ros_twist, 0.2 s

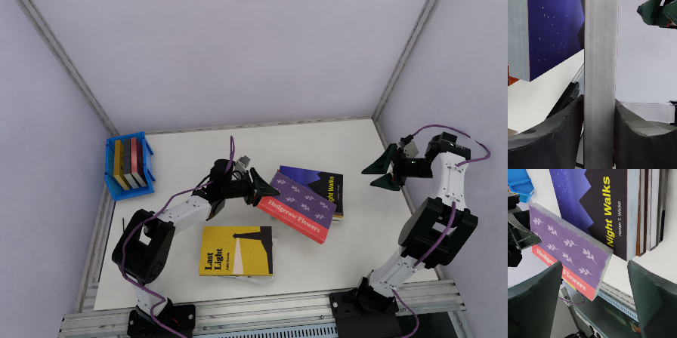R 334 -369 210, 48 63 -61, -25 -57 -78, 63. L 319 -65 171, 20 -93 -30, 6 -30 95, 22. Camera -101 14 976, 54 -2 -84, -7 -100 -2

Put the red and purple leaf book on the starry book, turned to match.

right_twist: {linear: {x: 0.000, y: 0.000, z: 0.000}, angular: {x: 0.00, y: 0.00, z: 0.00}}
right_gripper: {position: 0.062}
left_twist: {linear: {x: -0.015, y: -0.034, z: -0.055}, angular: {x: -0.03, y: 0.05, z: 0.08}}
left_gripper: {position: 0.000}
